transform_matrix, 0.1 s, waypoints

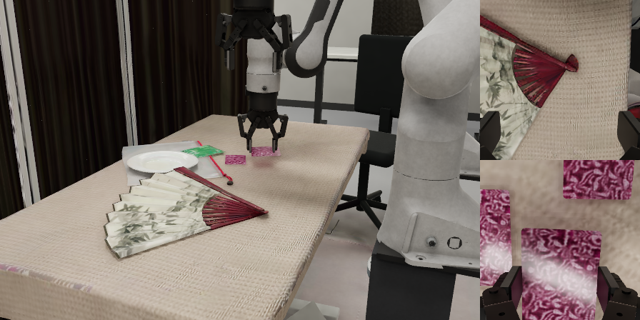R 428 -76 47, 1 -1 -100, -91 -41 0, 54. L 329 253 304, 0 0 -100, -100 -1 0, 85. Camera -15 1130 422, 37 -88 -31, -92 -39 0
right matrix: 0.409 -0.912 0.007 0.428 -0.912 -0.409 -0.007 -0.076 0.009 -0.003 -1.000 0.047; gripper: 0.054
left matrix: 0.011 -1.000 0.001 0.329 -1.000 -0.011 -0.004 0.253 0.004 -0.001 -1.000 0.304; gripper: 0.085

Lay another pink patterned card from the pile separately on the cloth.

right matrix: 0.394 -0.918 0.045 0.394 -0.919 -0.393 0.016 -0.075 0.003 -0.047 -0.999 0.038; gripper: 0.044
